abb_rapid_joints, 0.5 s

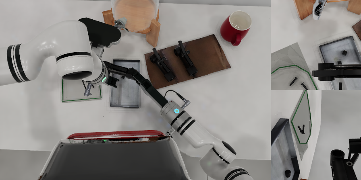R joints -8 125 -117 -53 152 45 -252, 361 -15 118, 75 65 -11, 0 16 99, 30. L joints -65 -97 138 91 -57 -82 -60, 337 70 129, 19 -4 -98, -34 -94 -3, 7. Camera 105 -15 796, 29 0 -96, -1 -100 0
T_ROB_R: MoveAbsJ [-7.6,124.9,-117.3,-52.6,152.0,44.6,-251.8], vmax, fine, tool0;
T_ROB_R: g_MoveTo 29.9;
T_ROB_L: MoveAbsJ [-65.2,-97.2,137.9,91.2,-57.2,-82.2,-59.5], vmax, fine, tool0;
T_ROB_L: g_MoveTo 6.9;

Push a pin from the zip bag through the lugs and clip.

T_ROB_R: g_MoveTo 0.0;
T_ROB_L: MoveAbsJ [-67.0,-98.0,137.1,87.9,-58.1,-82.0,-57.9], vmax, fine, tool0;
T_ROB_L: g_MoveTo 0.0;
